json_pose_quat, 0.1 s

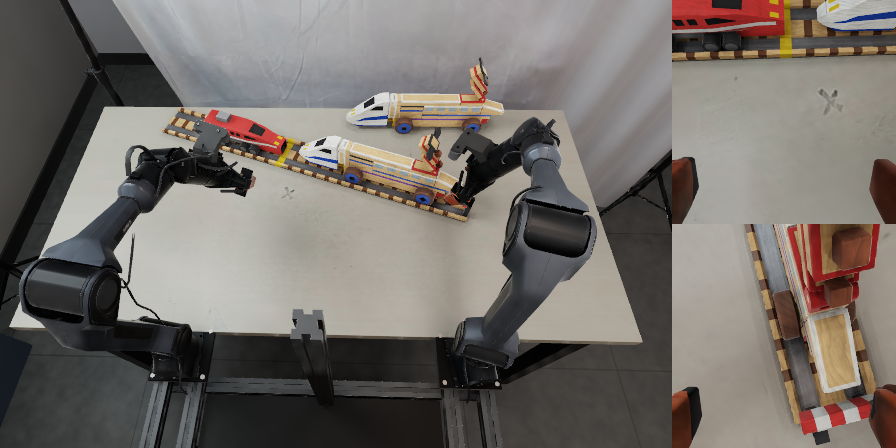R 361 -302 141, 21 34 -91, 83 -56 -2, 99. L 348 213 185, 54 -21 -81, -37 -93 0, 98. Camera -192 -49 903, 50 3 -86, 3 -100 -2
{"right": {"position": [0.361, -0.302, 0.141], "rotation": [0.105, -0.866, -0.456, -0.179], "gripper": 0.099}, "left": {"position": [0.348, 0.213, 0.185], "rotation": [0.055, 0.936, -0.178, 0.300], "gripper": 0.098}}

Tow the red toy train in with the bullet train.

{"right": {"position": [0.339, -0.295, 0.151], "rotation": [0.082, -0.901, -0.389, -0.172], "gripper": 0.100}, "left": {"position": [0.312, 0.234, 0.181], "rotation": [0.045, 0.947, -0.140, 0.284], "gripper": 0.099}}
